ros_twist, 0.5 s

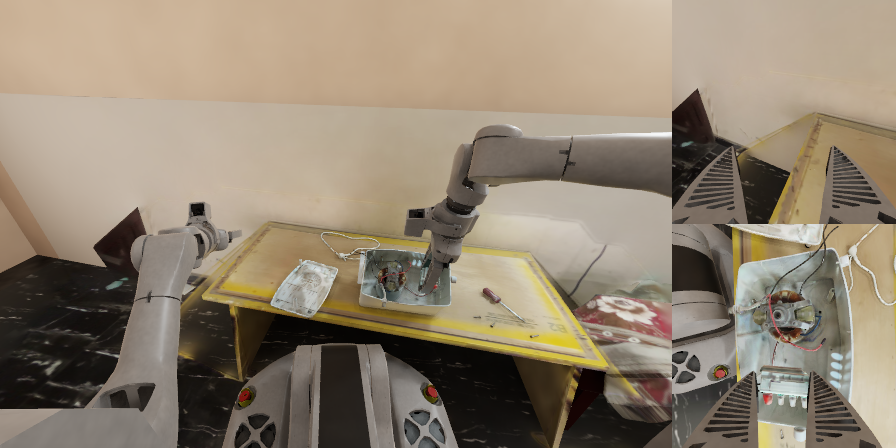R 301 -231 134, 21 5 -98, 95 -25 19, 68. L 492 372 151, 87 17 -46, 19 -98 0, 119. Base. Camera -246 25 607, 87 -3 -49, -2 -100 1

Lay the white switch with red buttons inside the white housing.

right_twist: {linear: {x: 0.012, y: 0.004, z: -0.067}, angular: {x: -0.02, y: 0.00, z: 0.04}}
right_gripper: {position: 0.028}
left_twist: {linear: {x: 0.000, y: 0.000, z: 0.000}, angular: {x: 0.00, y: 0.00, z: 0.00}}
left_gripper: {position: 0.119}
cmd_vel: {linear: {x: 0.000, y: 0.000}, angular: {z: 0.000}}
